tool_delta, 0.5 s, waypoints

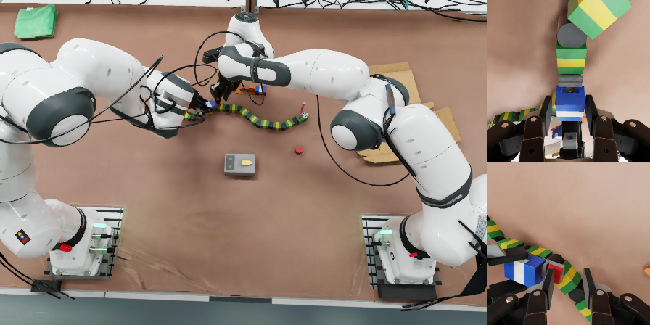R -92 1053 650, -27 94 -21, 75 35 57, 36. L -145 1047 616, 46 85 24, -48 1 88, 39. Camera 1094, -1 94 35, 100 1 0

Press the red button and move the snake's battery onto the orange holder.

R500500500499499501501 L502499499500501500461
